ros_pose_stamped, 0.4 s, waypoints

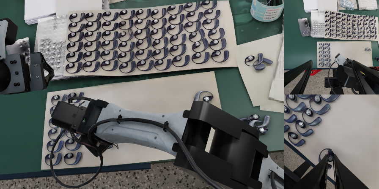R 201 215 42, 14 26 -96, 69 -72 -9, 17. L 270 292 311, 47 -2 -88, -1 -100 2, 98. Camera 7 -22 732, 41 16 -90, -4 -98 -20
right_pose: {position: {x: 0.2012, y: 0.2151, z: 0.0415}, orientation: {x: -0.919, y: -0.364, z: -0.115, w: 0.095}}
right_gripper: {position: 0.0168}
left_pose: {position: {x: 0.2705, y: 0.2916, z: 0.3108}, orientation: {x: 0.971, y: -0.001, z: 0.240, w: 0.009}}
left_gripper: {position: 0.0982}

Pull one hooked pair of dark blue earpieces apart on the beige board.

right_pose: {position: {x: 0.1983, y: 0.2070, z: 0.0143}, orientation: {x: -0.925, y: -0.366, z: -0.086, w: 0.057}}
right_gripper: {position: 0.0127}
left_pose: {position: {x: 0.2703, y: 0.2916, z: 0.3109}, orientation: {x: 0.971, y: -0.001, z: 0.240, w: 0.009}}
